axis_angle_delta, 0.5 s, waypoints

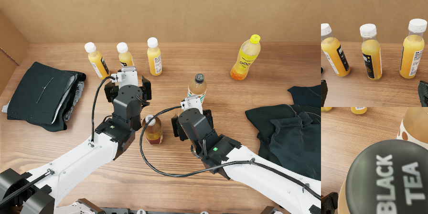R 329 -38 127, 76 19 -62, 27 -96 3, 80. L 414 159 210, 94 19 -28, 17 -98 -10, 91. Camera 49 8 752, 44 7 -89, 4 -100 -6

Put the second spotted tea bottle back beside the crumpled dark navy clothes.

right position: 0.6 0.4 0.4; rotation: 0.97 0.16 -0.17 0.8; gripper: 4.4
left position: 0.0 -0.1 -0.1; rotation: -0.02 1.00 0.09 0.5; gripper: 9.2
